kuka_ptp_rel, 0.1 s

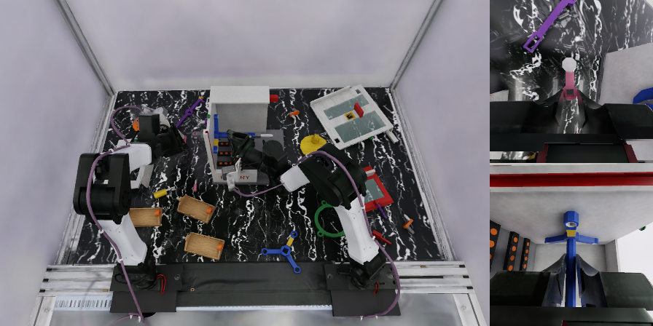R joints 38 127 58 69 -22 -90, 419 71 130, 50 87 -1, 1 1 100, 18. L joints -2 104 56 4 14 -22, 433 246 51, 69 -26 -68, 8 -90 42, 28. Camera -183 11 959, 52 1 -86, 0 -100 -1

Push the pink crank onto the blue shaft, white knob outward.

R: GRIP(0.0)
L: PTP_REL {A1 0.86, A2 0.42, A3 -0.21, A4 2.45, A5 2.57, A6 -2.99}
L: GRIP(0.0)
